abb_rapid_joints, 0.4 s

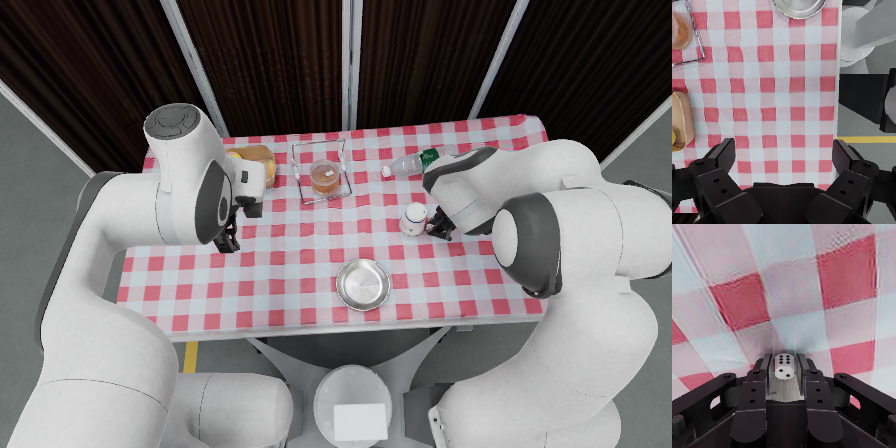R joints 0 21 3 -140 54 157 8, 471 -205 23, 7 34 -94, -98 19 0, 22. L joints 1 -42 1 -153 0 112 45, 331 253 326, 1 -1 -100, -100 -2 -1, 85. Camera -3 44 1066, 42 2 -91, 2 -100 -1
T_ROB_R: MoveAbsJ [-0.1,21.2,3.3,-139.6,54.0,157.0,7.8], vmax, fine, tool0;
T_ROB_R: g_MoveTo 22.3;
T_ROB_L: MoveAbsJ [0.6,-41.8,0.7,-153.0,-0.4,112.3,44.6], vmax, fine, tool0;
T_ROB_L: g_MoveTo 84.9;

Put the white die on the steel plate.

T_ROB_R: g_MoveTo 0.2;
